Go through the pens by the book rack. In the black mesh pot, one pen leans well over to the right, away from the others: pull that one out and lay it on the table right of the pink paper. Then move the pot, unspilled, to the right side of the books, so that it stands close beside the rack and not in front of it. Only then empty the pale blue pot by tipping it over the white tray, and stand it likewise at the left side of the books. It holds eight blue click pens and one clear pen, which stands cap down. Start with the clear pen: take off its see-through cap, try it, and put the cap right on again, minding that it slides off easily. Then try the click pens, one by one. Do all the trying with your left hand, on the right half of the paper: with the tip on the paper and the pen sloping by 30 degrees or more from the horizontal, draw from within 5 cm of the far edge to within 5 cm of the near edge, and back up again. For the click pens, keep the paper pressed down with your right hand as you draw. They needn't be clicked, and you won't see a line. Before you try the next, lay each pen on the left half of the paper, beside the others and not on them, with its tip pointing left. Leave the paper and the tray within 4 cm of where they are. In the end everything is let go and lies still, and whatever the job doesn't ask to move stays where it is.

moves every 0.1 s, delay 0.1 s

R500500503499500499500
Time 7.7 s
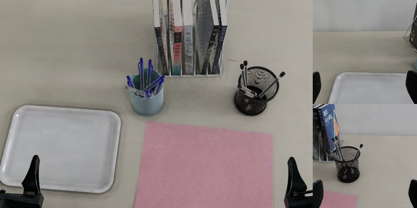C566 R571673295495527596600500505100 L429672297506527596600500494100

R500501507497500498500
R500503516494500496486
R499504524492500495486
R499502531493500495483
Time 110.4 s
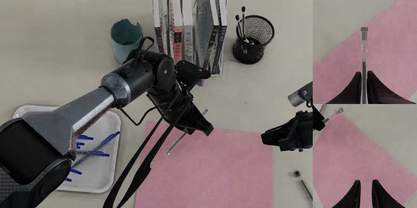C566 R555699314430570510563556554013 L515701319532594486568467434007

R514515508508477497500 L488511499507524507494
R513516507508478498500 L490510500507524507494
R511517506507479499500 L492509501507525506494
R504520503505485500495 L493507502508525505494
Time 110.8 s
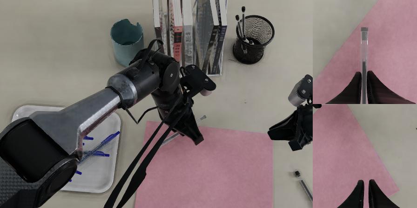C566 R560704317431573500550547573006 L512704319523596487549477416007

R499522501503490500495 L494507502508525505494
R495521500501495500500 L495506504508524504494
R495520501 L497505506509524503494
R496517501 L498504507509524502494
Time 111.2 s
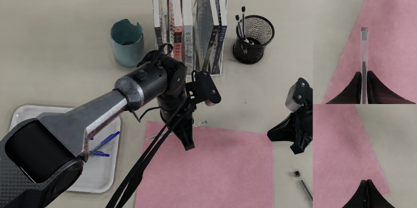C566 R560710317432573495542544579000 L511706320516598491525487404007

R497515500 L499504508510524502494
R497515499 L500505509509523501494
R498516498 L501507509509522500494
R498513498 L501513508507516500494
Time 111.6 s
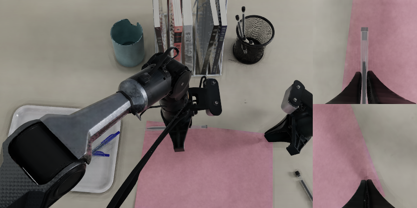C566 R560714318432573495541543580000 L511706322513599495499495400007

R498510497 L500517506505510500494
R497507497 L498520502502506500494
R497507497 L497516501501503501494
R498506497 L498513500
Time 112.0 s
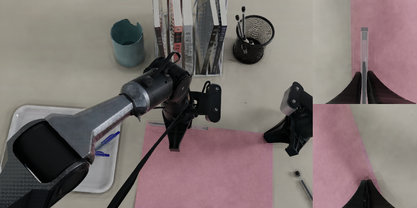C566 R560715318432573496541543580000 L511710324514599499487501401007

R498506497 L498511500
R498506497 L498512499
R498506497 L498513499
R499506497 L498511499
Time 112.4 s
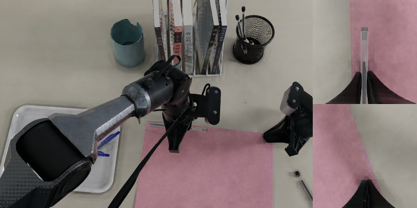C566 R560716319432573496541543580000 L511713324514599499487501401007

R499506497 L498510499
R500505497 L498510499
R500505496 L498509499
R500505496 L498507499
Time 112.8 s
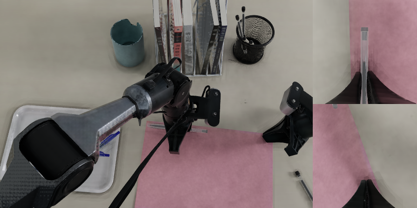C566 R559716319431573496541543580000 L512715324514599499487501401007

R500505497 L497505499
R500505497 L497504499
R500505497 L498504499
R500505497 L498504499
R500505497 L498504499
R500505497 L498503499
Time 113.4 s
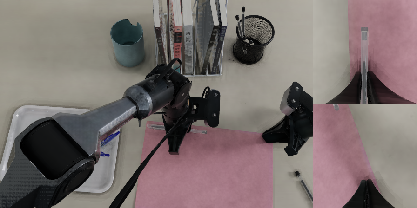C566 R559716319431572496541543580000 L511716324514599499487501401007

R500505497
R500505497
R500505497
R500505497
R500505497
R500505497 L500500500500500500514
R500505497 L500500500500500500511
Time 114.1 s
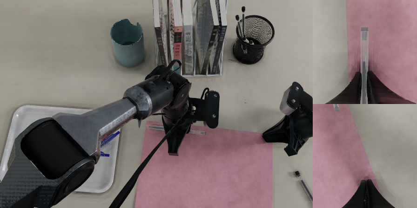C566 R559716319431572496541543580000 L511717324514599499487501401008

R500505497 L500500500500500500506
R500505497
R500505497
R500505497
R500505497 L498494501
R500505497 L496487502
R500505497 L483480500499500502504
R500505497 L471473500499500503500
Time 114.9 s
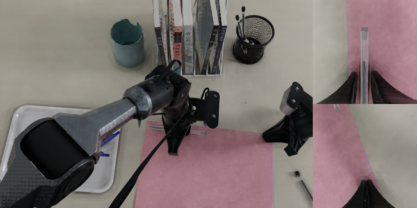C566 R559716319431572496541543580000 L511716324514599499486501401017

R500505497 L460475499498500504510
R500505497 L454480499498499504508
R500505497 L452485498498499505500
R500505497 L465489498499499504500
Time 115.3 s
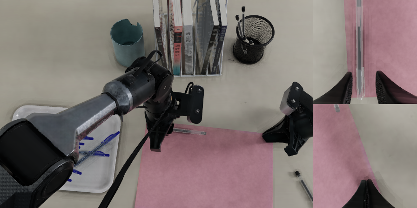C566 R559716319431572496541543580000 L500709324510599498486500401027

R500505497 L466489498499499503508
R500505497 L462488497498498503508
R500505497 L456487497498498503500
R500505497 L466489498499498503500
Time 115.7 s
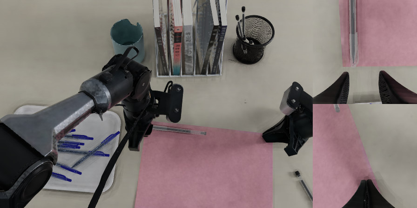C566 R559716319431572496541543580000 L488706323507600497487498401035

R500505497 L466490498499497503507
R500505497 L462489497499497503507
R500505497 L456487496499497502500
R500505497 L465489497499497502500
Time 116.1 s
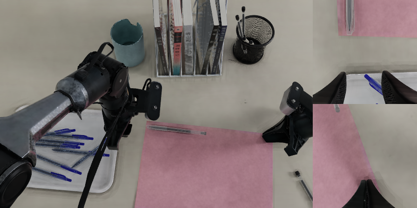C566 R559716319431572496541543580000 L477704323505600497490498401041

R500505497 L465490497499497502508
R500505497 L462489496499496502508
R500505497 L457488495499495502500
R500505497 L466490496499496502500
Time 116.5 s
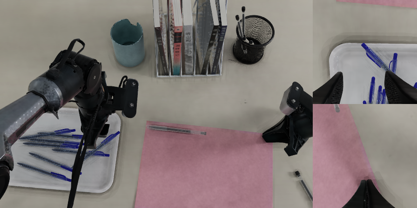C566 R559716319431572496541543580000 L465701323503600498494498400049

R500505497 L466490496499496502508
R500505496 L462489495499495502508
R500505497 L456488494500494502500
R500505497 L466490495500495502500
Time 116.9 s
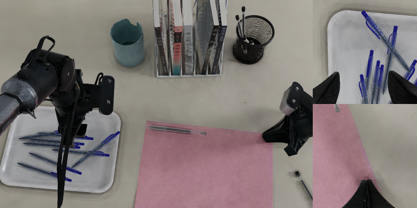C566 R559716319431572496541543580000 L454698323502600499499499400056

R501505497 L469491495500495501507
R500505497 L471491496500495501507
R500505497 L472491495499495501500
R500505497 L475492495499495501500
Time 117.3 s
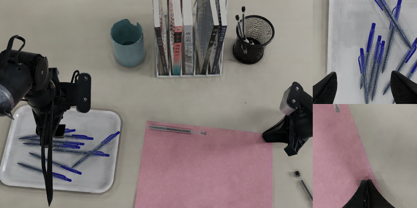C566 R559716319431572496541543580000 L444696323501600500504500400062

R500505497 L479493495499496501500
R500505497 L483494495499497501500
R500505497 L486495495
R500505497 L488495495499498501500
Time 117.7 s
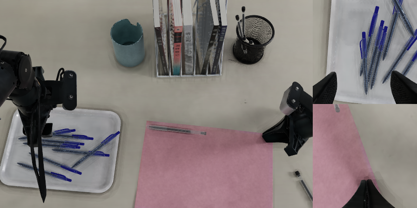C566 R559716319431572496541543580000 L438694323500600501508501400063

R500505497 L488495495
R500505497 L488495495499497500500
R500505497 L488495495499497500500
R500505497 L490496494
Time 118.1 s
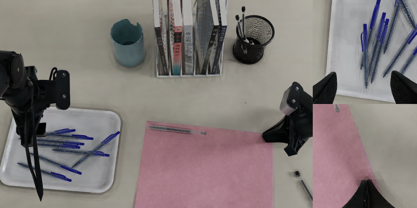C566 R559716319431572496541543580000 L435694323500600502509502400063

R500505497 L493496495
R500505497 L496497495
R500505497 L497497495
R500505496 L497497495
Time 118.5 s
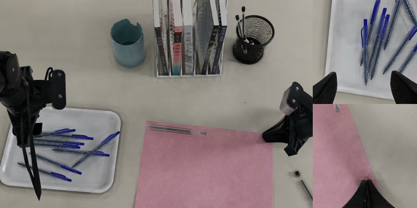C566 R559716319431572496541543580000 L433693323499600502510502401063

R500505497 L497497496
R500505497 L498498497
R500505497 L499499498
R500505497
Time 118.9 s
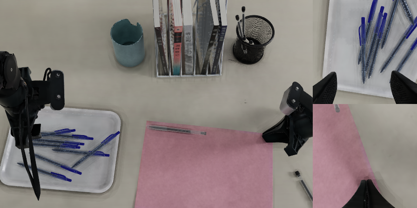C566 R559716319431572496541543580000 L433693322499600501511501401063

R500505496
R500505497
R501505497
R501505497
R500505497
R500505497 L501505501501500500494
R501505497 L503511502501500500494
R501505497 L505524503501500500472
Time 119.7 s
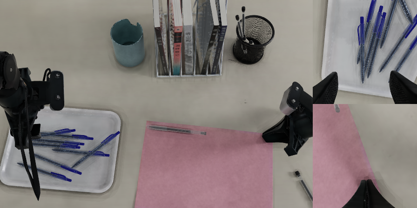C566 R559716319431572496541543580000 L432693321499600500511500401060

R500505497 L506534505501500500474
R500505497 L507543505501499500475
R500505497 L507545504501499500486
R500505497 L506540504501500499493
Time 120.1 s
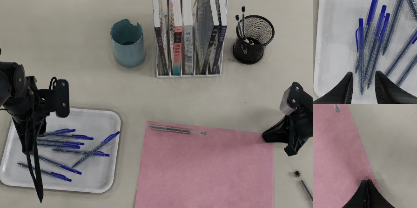C566 R559716319431572496541543580000 L433703321499600500511500401023

R500505497 L504533504
R501505497 L504523504
R500505496 L504516503
R500505497 L504510502
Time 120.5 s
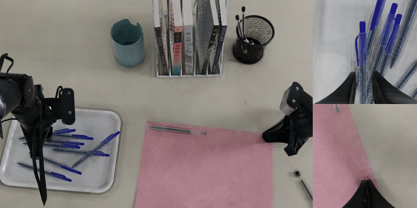C566 R559716319431572496541543580000 L433712321499600500512500401019

R501505497 L504507502
R501505497 L504505501
R500505497 L505505501
R500505497 L505505501
R501505497 L504505501
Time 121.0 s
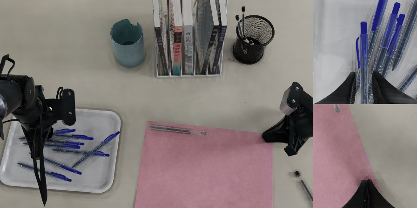C566 R559716319431572496541543580000 L433713322499600500511500401019

R501505496 L504504501500499500481
R500505497 L503502500500500500481
R500505497 L502501500500500500493
R501505497 L501501500500500500493
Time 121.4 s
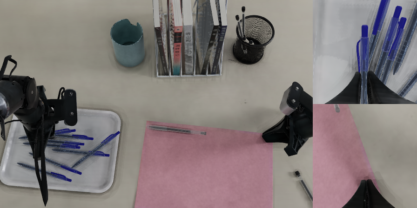C566 R559716319431572496541543580000 L434714322499600500511501401007

R501505497 L501501500500500500493
R500505497 L501494500
R500505497 L500488500
R501505497 L508479500503500500493
R501505496 L514471501506501501493
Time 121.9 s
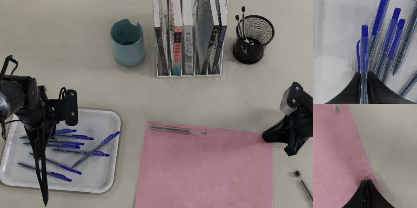C566 R559716319431572496541543580000 L434714322499600500511501401007

R500505497 L526473502511502500493
R500505497 L533480502515502499493
R501505497 L534486503515502498493
R501505497 L536488506516501496493
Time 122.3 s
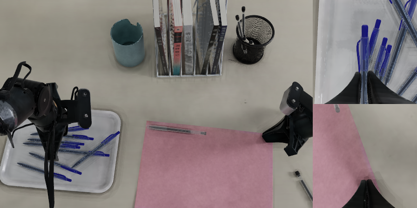C566 R559716319431572496541543580000 L445707321501599511508511401007

R500505497 L538487507517501494493
R500505497 L539487506517501493493
R501505497 L540487506516501491493
R501505497 L541487507515500489493
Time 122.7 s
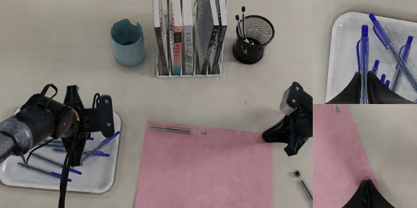C566 R559716319431572496541543580000 L458705322508596527508526404007

R501505497 L542486507514500488493
R500505497 L527488506510500491493
R500505497 L524489506508499491493
R501505497 L523489505507499491493
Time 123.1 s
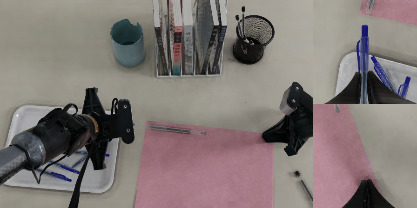C566 R559716319431572496541543580000 L470704322518591538511536407007

R501505497 L525489505507499491493
R501505497 L522491505506500492493
R501505496 L517492505505500493493
R500505497 L512494504504500495493
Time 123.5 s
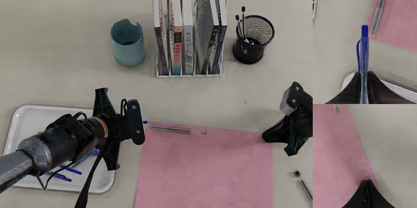C566 R559716319431572496541543580000 L478702323526587543514540410007

R501505497 L509495503503499496493
R501505497 L508496503503499496493
R500505497 L508496504503500496493
R501505497 L509496504503500496493
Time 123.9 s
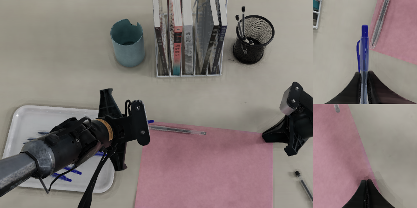C566 R559716319431572496541543580000 L481702322529585545517541411007

R501505497 L509495504503500496493
R501505497 L507495503502499497493
R501505496 L503495503
R501505497 L501496503
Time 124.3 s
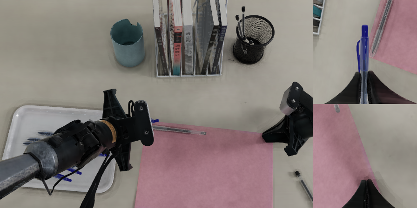C566 R559716319431572496541544580000 L484701323532583546519542411007

R501505497 L500496504
R501505497 L500496504
R501505496 L500496504
R500505496 L500496504
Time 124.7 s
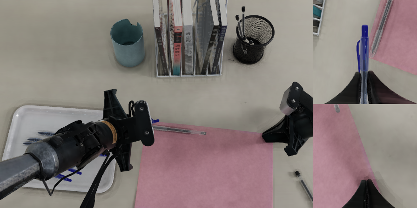C566 R559716319431572496541544580000 L485701323532583546519542411007

R501505497 L500496503
R501505497 L500497503
R501505497 L500497503
R501505497 L500497503
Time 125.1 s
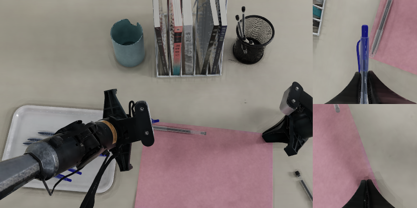C566 R559716319431572496541544580000 L485701323532583546519542411007

R501505497 L501497502
R500505497 L500498501
R501505497
R501505497
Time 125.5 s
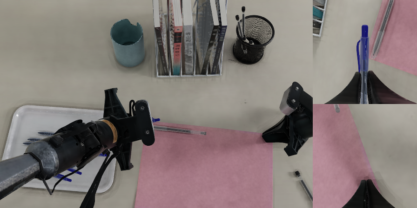C566 R559716319431572496541544580000 L485701323533582547518543412007

R501505497
R501505497 L508498500501500497493
R501505497 L515497500501500493493
R501505497 L529496500501499488493
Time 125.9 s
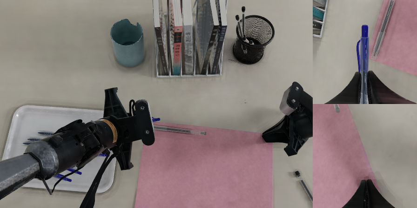C566 R559716319431572496541544580000 L485701323533582547518543412007

R501505497 L540496499501500484493
R501505497 L538499498500499485493
R501505497 L540499498499499484493
R501505497 L542499498498499482493
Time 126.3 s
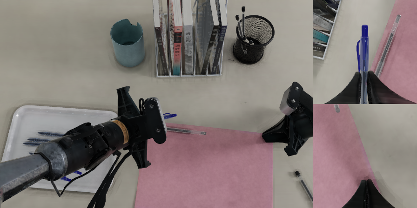C566 R559716319431572496541544580000 L496698324546574549526542413007

R501505497 L539499497497499484493
R501505497 L541498497497500483493
R501505497 L543498496496501482493
R501505497 L537499496496501484493
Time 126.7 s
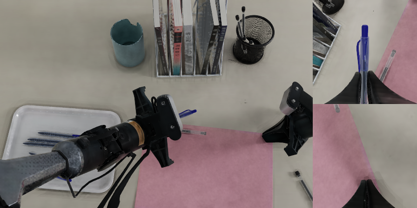C566 R559716319431572496541544580000 L509697324558565549536534413007

R501505497 L539499495495502484493
R501505497 L542499495494502482493
R501505496 L535499495495502485493
R501505497 L536499495494503484493
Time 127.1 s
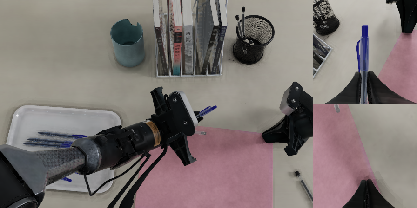C566 R559716319431572496541544580000 L521696325570555547541523412007

R501505497 L540498495493503482493
R501505497 L533499495494503486493
R501505497 L530503493494504487493
R501505497 L528508494494503488493
